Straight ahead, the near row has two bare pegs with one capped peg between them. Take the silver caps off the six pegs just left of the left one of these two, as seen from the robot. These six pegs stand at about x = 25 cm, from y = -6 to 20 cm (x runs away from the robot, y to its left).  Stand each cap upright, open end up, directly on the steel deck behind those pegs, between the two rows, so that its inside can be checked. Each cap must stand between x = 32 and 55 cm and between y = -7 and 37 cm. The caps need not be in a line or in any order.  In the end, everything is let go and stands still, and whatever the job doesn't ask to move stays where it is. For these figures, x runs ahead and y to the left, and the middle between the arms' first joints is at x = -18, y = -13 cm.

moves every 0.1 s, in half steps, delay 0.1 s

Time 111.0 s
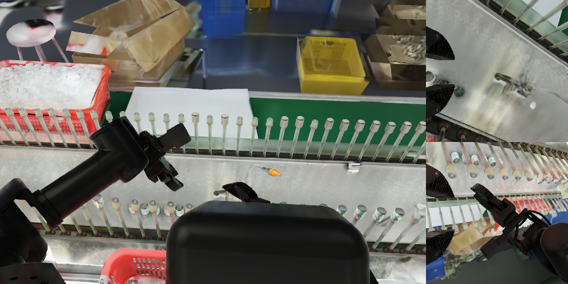C548 R507670360444536575514415551044e599666252 L473713402535590526546508411035e413640316

L452432500512472476500
L448432493512472476500
L443434489514474477500e456520421
L441434487514474477500e463520418
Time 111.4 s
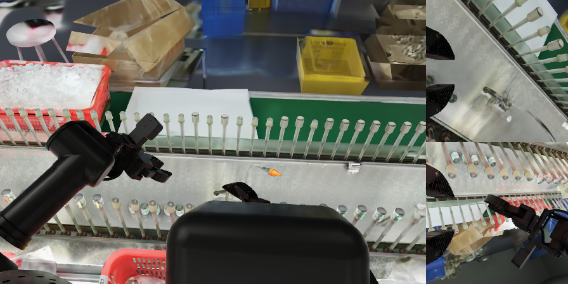C548 R507670360444536575514415551044e599666252 L464700401543580542563506423035e403642303

L446438486512474476500
L447440490511476480500
L461456492510482486500
L472468495506488491500
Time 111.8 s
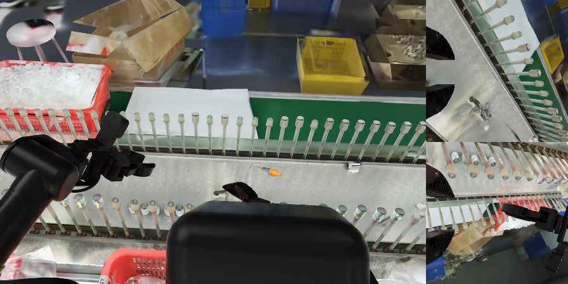C548 R507670360444536575514415551044e599666252 L454689399546569555576501435035e398645290

L486484497503496495500
L496490499
L500496498
L500494502
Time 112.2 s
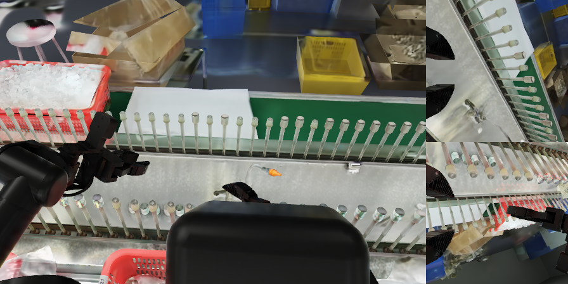C548 R507670360444536575514415551044e599666252 L452687398546567558578500438035e397646286

L500494502
L500494502
L500496500
hold
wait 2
